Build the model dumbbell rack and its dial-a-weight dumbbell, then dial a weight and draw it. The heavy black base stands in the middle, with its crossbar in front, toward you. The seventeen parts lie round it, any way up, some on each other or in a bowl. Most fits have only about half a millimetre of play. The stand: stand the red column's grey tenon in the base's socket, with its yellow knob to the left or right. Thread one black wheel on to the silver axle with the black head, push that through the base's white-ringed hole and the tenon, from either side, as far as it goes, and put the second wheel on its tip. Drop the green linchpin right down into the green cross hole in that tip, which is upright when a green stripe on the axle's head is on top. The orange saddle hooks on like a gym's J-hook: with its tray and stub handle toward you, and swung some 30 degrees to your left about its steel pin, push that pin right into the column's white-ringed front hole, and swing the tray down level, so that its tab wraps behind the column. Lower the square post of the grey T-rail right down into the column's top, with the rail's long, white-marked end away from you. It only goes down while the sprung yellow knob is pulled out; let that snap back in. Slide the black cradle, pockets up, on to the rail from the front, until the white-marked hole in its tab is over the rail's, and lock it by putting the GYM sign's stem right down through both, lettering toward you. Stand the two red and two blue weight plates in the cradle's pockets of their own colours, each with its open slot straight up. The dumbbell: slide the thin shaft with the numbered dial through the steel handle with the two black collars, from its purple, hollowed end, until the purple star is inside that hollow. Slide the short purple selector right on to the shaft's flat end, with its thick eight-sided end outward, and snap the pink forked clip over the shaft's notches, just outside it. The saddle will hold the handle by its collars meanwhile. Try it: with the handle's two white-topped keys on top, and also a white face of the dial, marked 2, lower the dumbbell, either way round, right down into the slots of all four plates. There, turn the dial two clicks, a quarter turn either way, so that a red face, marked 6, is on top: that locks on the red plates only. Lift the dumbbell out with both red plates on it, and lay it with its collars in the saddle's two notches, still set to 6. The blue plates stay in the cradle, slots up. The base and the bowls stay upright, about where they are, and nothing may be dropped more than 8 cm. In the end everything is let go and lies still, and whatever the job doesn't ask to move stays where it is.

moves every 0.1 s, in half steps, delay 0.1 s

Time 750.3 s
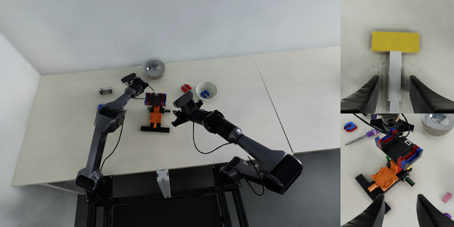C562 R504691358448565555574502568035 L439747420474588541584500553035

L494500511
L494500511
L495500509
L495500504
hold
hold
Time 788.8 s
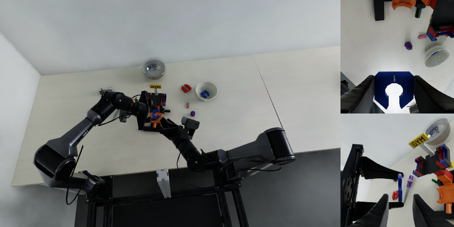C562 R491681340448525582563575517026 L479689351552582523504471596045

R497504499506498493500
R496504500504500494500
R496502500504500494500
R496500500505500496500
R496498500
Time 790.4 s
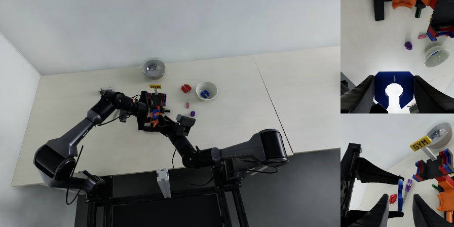C562 R488683345450524583566572519026 L479689351552582523504471596045

R489506515
R487506516
R487506512
R489506511
R490506513
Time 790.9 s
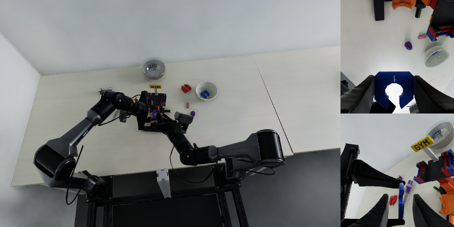C562 R486684348450524583566572519026 L479689351552582523504471596045

R490506513
R493504509
R495504504
R497502503
hold
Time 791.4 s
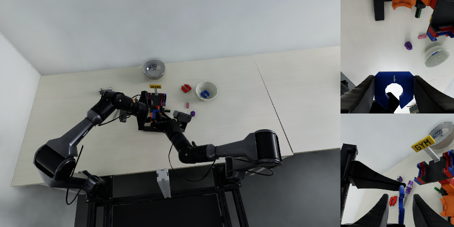C562 R485684349449524583566572520026 L479689351552582523504471596045

hold
hold
hold
R500502500499500503473
R500500500499500503473
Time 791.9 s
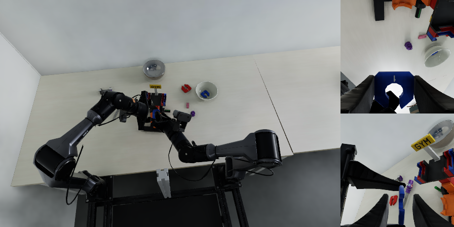C562 R485685350449525582566573519013 L479689351552582523504471596045

R500500500500500500486
R500500500500500500495
R500500500500500500495
R500500500500500500495
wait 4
L500500500500500500516
L500500500500500500516
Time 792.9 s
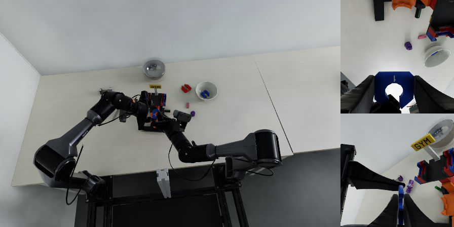C562 R485685350449525582565573518005 L478689351552582523504471596046

L500500500500500500514
hold
hold
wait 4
L487482495
L475464491
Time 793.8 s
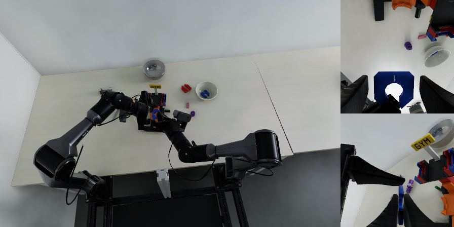C562 R484685350449525582565573518005 L478689351552582523504471596060

L465448484
L465438484
L474448485517508499500
L481458486532514498500
L485468491543518500500
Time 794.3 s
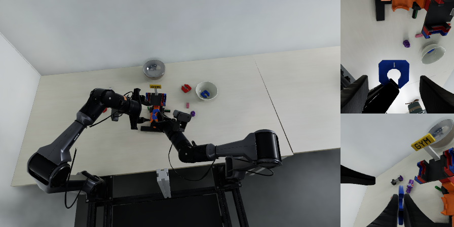C562 R484685350449525582565573519005 L472680348553581525505468595060

L488474496548520500500
L492476501550520501500
L493478503551520503500
L493480503550520505500
L492480506551518507500
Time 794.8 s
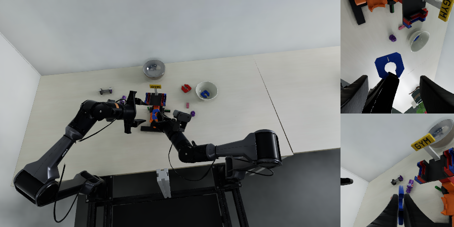C562 R484685350449525582565573519005 L469676346557571542518440578060

L492482507551518507500
L493482509551518509500
L494486511552518511500
L494486511550516512500
L493486514551516514500
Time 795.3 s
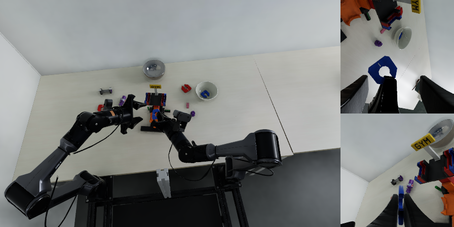C562 R484685350449525582565573519005 L467675347558560554529422555060

L493488514550516516500
L493488514551514518500
L495490513551514518500
L495492515549512519500
L495492515550512523500
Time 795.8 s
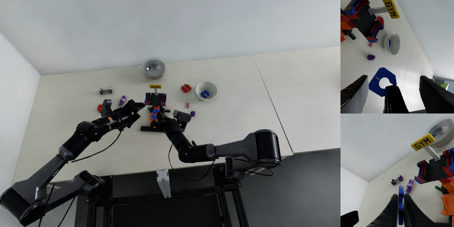C562 R484685350449525582565573519005 L465675349558549565544414526060

L497494514548512523500
L495494515549512525500
L496498517547512526500
L498500516547512526500
L499500513546510529500
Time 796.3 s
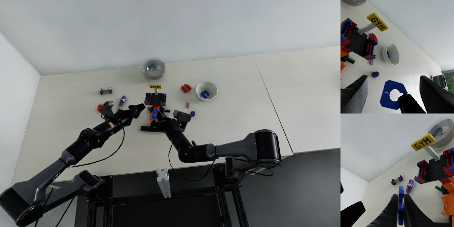C562 R484685350449525582565573519005 L464677351556539573559419497060

L499504513544510529500
L501508513543510532500
L503512512543510532500
L505516511542510533500
L505518511540510535500
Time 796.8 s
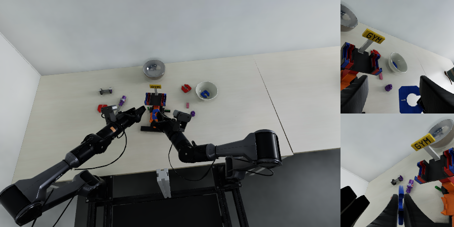C562 R484685350449525582565573519005 L462680353555529578573438472060

L504522509539510536500
L506524508537510537500
L507526506537510537500
L509528505536510539500
R490470502506496510495 L508528503532510536500
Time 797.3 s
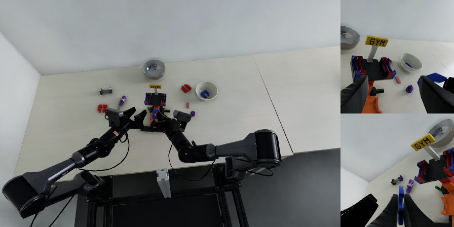C562 R484685350449525582565573519005 L462687354553525581583466456060

R482446503514494518495 L507526501528508532500
R476434505516492524495 L507522501523506525500
R484444504513494521495 L506512500518506517500
R489450505512496519495 L504510500514504514500
R493454503509496518495 L504510500512504513500
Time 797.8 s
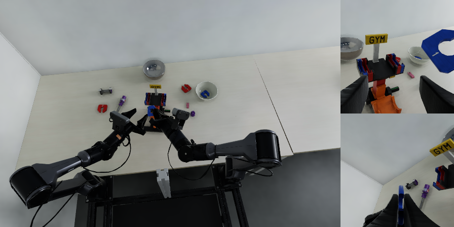C562 R480678350443514581557577527005 L463692354553523581585490448060

R494452502509496516495 L504512500510504513500
R496456502508498514495 L506510500509504511500
R498460501508498514495 L506508500508504510500
R498464501507498512495 L506506500509504507500
R501464502507498512495 L506504500509504507500
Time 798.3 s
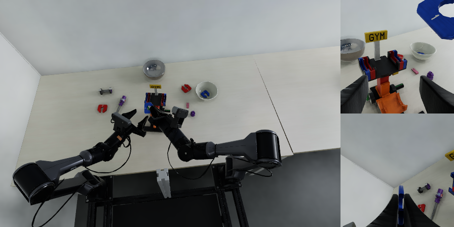C562 R478672350440507580551580532005 L463695354553524581584498446060

R501466502505500513495 L506504500507504508500
R501466502505500513495 L506504500507504508500
R503470501505500511495 L506504500507502506500
R505476502503500507495 L506502498505502502500
R507482501502502506495 L504498500
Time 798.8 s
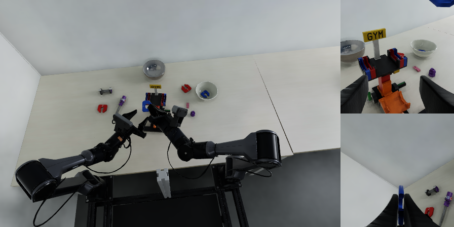C562 R477669350438502579547581535005 L463696354553524581583504444060

R507484501
R507484501
R507484501
R504486500
R504492500
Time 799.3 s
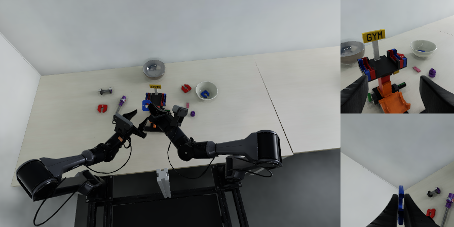C562 R477667350438500579546582535005 L463696354553523581583505444060

R503496501
hold
hold
hold
R491472495506494510495
R484442492513488521495
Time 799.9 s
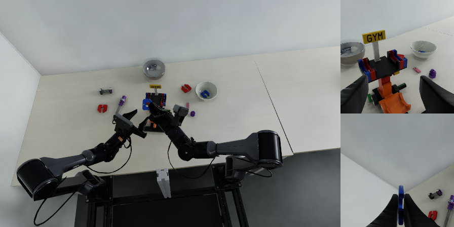C562 R478666350439499579545582536005 L463696354553522582583505444060

R483434490514486524495
R483422485516484528495
R484416483517482530495
R487428484515484526495
R487424479515480526495
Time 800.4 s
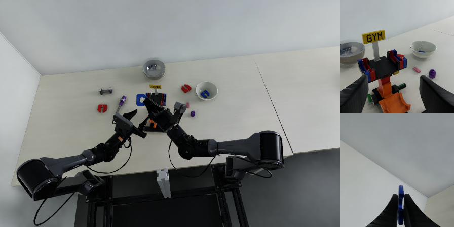C562 R474653348433481572526584547005 L463696354553522581583505444060

R488420475516478528495
R491432478512480523495
R492428471512478525495
R495426467512474525495
R497436471511478521495
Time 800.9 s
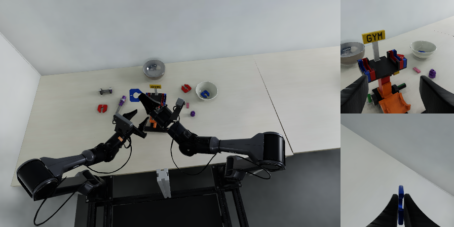C562 R472639344429464560505583556005 L463696354553522581583505444060

R498434464511474521495
R499430460511470521495
R499442466508474518495
R500440463505468517495
R500438459504462516495
